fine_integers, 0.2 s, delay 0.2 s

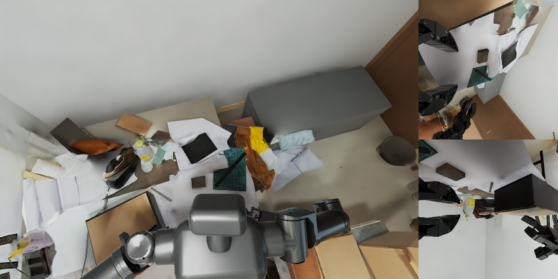R 166 -27 206, 42 89 -17, 7 15 99, 22. L 69 260 228, 64 -63 -44, -27 -72 63, 66. Camera 28 21 1394, 41 -2 -91, -6 -100 -1
16579,-2660,20558,4840,21540,18224,2202,6925,25994,22821,21779,167,9633,6624

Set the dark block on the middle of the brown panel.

16576,-2658,20558,4849,21542,18217,2190,10707,22436,22543,22755,-3281,8223,7723
